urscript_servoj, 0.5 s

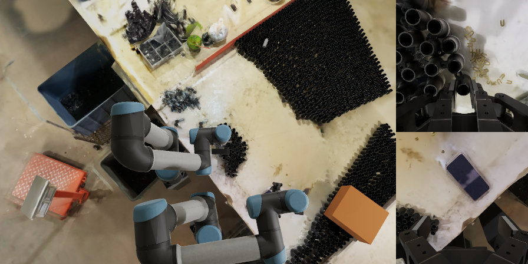R joints -204 -117 116 -88 -91 17, 324 -190 306, -2 -1 -100, -65 -76 2, 85. L joints -209 -103 149 -136 -90 94, 307 174 50, 0 0 -100, -83 55 0, 17. Camera 65 11 1457, 13 20 -97, 85 -53 0
servoj([-3.5557, -2.0424, 2.0185, -1.5377, -1.5862, 0.2900]) # right
rq_move(0) # right
servoj([-3.6521, -1.7910, 2.6051, -2.3822, -1.5691, 1.6479]) # left
rq_move(203) # left

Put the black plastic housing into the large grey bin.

servoj([-3.6516, -1.8437, 2.5817, -2.3065, -1.5691, 1.6482]) # left
rq_move(254) # left
